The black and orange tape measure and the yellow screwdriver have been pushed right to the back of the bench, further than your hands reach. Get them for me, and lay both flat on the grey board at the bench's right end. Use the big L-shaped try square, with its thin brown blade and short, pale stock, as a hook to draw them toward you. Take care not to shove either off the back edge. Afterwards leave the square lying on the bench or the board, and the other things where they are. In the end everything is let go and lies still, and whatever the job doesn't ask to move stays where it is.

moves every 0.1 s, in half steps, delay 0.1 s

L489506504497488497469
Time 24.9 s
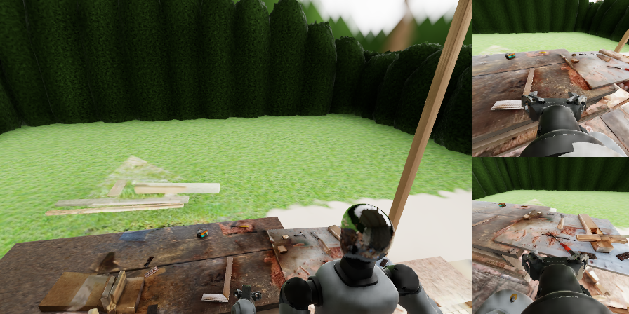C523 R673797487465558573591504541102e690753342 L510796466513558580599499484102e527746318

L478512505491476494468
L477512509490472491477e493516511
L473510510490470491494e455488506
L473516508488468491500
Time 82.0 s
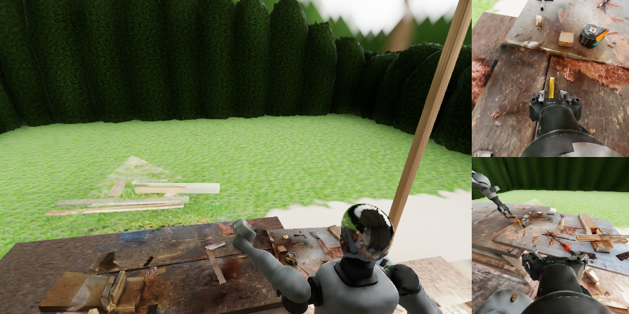C523 R673797487465558573591504541102e690753342 L530828553536593511532499405055e501708468

hold
hold
hold
hold
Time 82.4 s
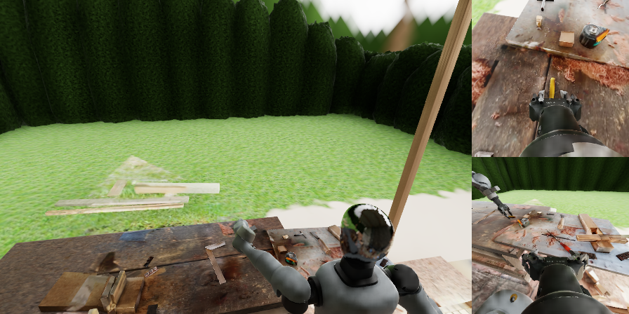C523 R673797487465558573591504541102e690753342 L530828553536593511533499406055e501709467

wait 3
L500500502500500500460
L500500502500500500460
L500500500500500500460
L502502499500502500475
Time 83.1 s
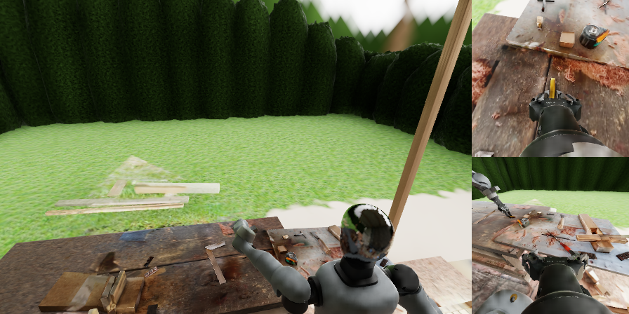C523 R673797487465558573591504541102e690753342 L530827553536593512533499406017e501709467

L502500499500502500484
L500500500500500500484
L500500500500500500484
L502482499
L505464497
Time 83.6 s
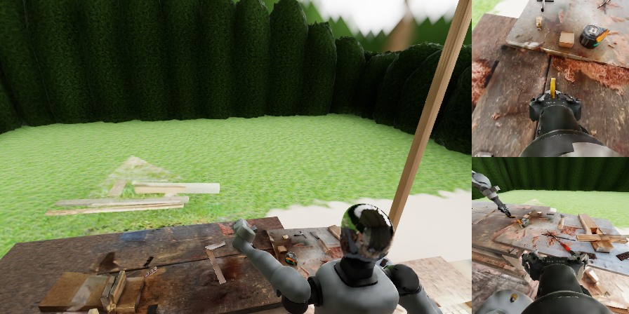C523 R673797487465558573591504541102e690753342 L530827553536593511532499405017e500707467

L509430498
L514410493
L528422486500498498490
L540444479e471466475
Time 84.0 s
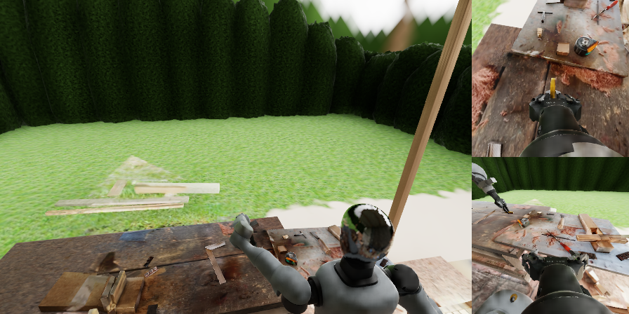C523 R673797487465558573591504541102e690753342 L532812552536593512534499406017e496699464

L555472468500496500490e471480475
L568482467502494499490
L562490465500496498490
L557496466499496498490
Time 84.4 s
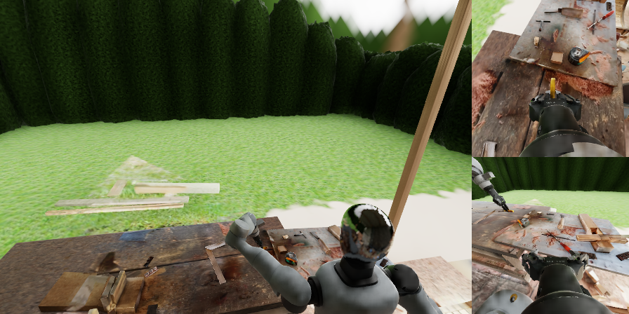C523 R673797487465558573591504541102e690753342 L543809545535593513538499407017e492695460

L561496467500494498490
L569496461500494498490
L550494471
L548494472500496500490
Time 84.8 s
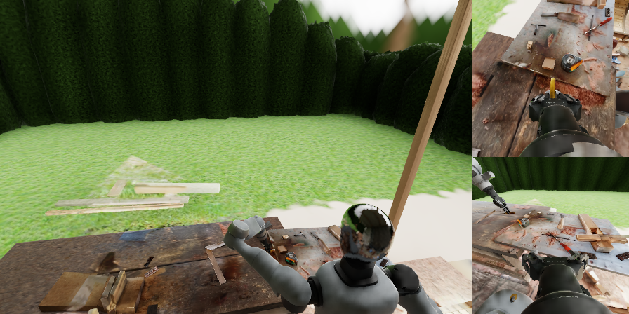C523 R673797487465558573591504541102e690753342 L554809539535593514541499409017e490693459

L554496474502492500490e508480502
L571496461500494498490e513476507
L546498472
L542498471500496500490
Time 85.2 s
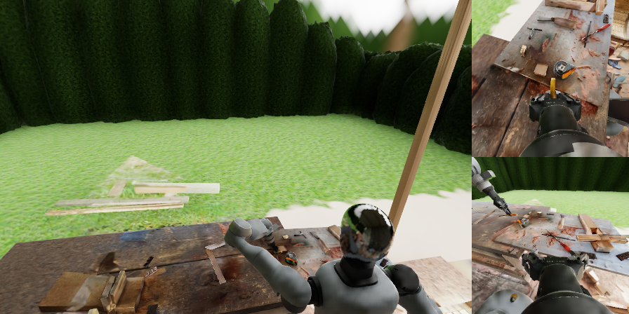C523 R673797487465558573591504541102e690753342 L565808533534592516546499411017e492691459

L552496471500492500490
L571496459498494500490e521480513
L550498471e527468515
L543498473502498500490
